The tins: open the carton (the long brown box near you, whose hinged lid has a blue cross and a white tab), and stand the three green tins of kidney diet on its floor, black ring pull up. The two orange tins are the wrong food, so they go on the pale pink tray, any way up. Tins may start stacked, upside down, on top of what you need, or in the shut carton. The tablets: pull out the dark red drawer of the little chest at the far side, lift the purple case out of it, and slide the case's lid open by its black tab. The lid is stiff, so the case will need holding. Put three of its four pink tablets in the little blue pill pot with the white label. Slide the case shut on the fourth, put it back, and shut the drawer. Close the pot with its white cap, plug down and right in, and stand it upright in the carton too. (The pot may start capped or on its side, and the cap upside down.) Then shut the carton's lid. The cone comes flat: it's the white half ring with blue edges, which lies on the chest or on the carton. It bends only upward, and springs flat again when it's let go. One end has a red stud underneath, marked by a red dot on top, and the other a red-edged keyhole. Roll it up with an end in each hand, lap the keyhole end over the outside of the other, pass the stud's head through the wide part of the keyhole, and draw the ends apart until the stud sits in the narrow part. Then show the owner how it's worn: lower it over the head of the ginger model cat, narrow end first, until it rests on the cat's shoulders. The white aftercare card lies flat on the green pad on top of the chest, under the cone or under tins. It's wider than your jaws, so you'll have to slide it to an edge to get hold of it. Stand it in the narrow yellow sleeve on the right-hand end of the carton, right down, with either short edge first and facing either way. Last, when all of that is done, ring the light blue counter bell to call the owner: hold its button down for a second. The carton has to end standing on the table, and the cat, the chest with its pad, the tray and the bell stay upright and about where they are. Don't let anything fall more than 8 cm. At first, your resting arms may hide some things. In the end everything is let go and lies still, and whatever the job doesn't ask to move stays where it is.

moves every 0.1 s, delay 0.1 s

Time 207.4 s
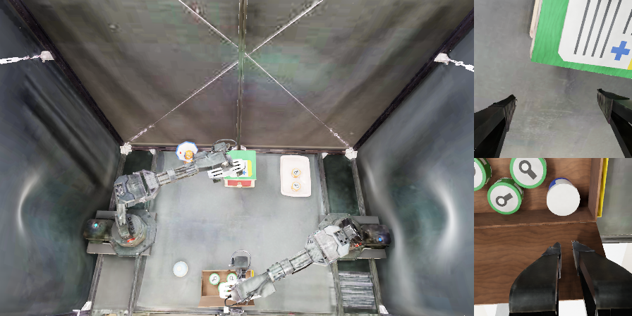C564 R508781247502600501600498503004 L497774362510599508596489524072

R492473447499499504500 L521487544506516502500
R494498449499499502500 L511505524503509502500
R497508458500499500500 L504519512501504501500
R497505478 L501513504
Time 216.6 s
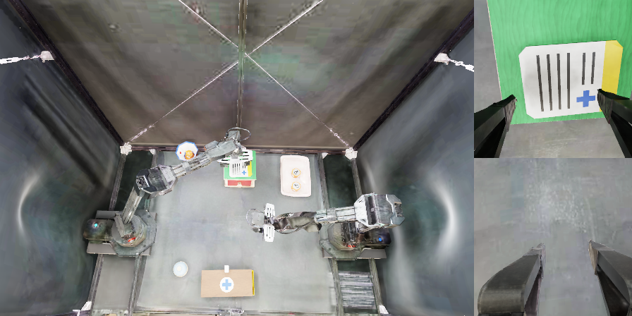C564 R519793316431571510501487599036 L503778376508599511600492505072

R511491541516489515500
R512494545521486515500
R514497555526484515500
R515498553528484513500
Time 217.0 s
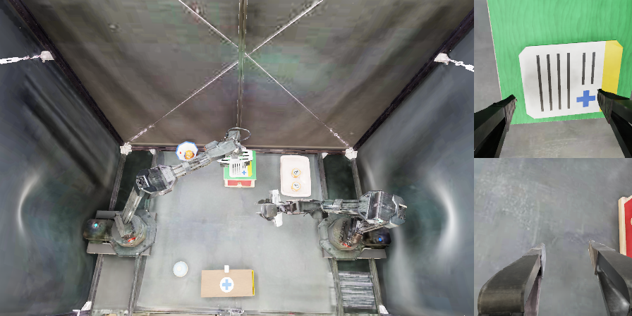C564 R524792332418556511485460590036 L503778376508599511600492505072

R514497548528483512500
R512493549530483513500
R511491552531483515500
R511489554531485517500
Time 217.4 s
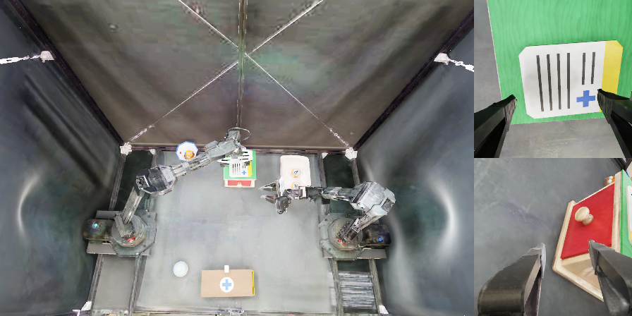C564 R530792350409540510475426563036 L503778376508599511600492505072

R511489554531485519500
R511490549530486520500
R512491547530487521500
R510488536527489519500
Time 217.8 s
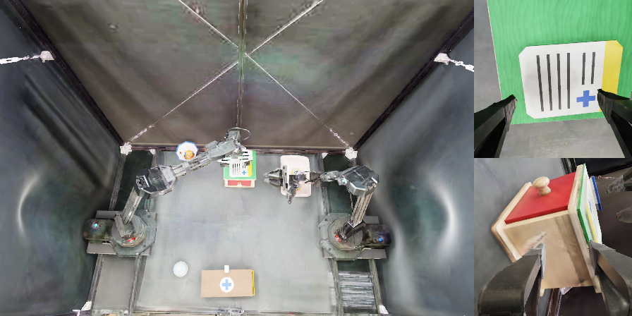C564 R534790367402517503484404524036 L503778376508599511600492505072

R509485528523491517500
R504487516513494511500
R502492509505497506500
R500495505
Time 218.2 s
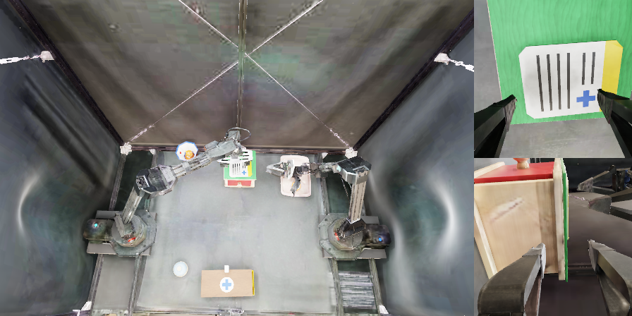C564 R537787375400502495498400499036 L503778376508599511600492505072

R500495504
R499495504
R499495504
R500496505
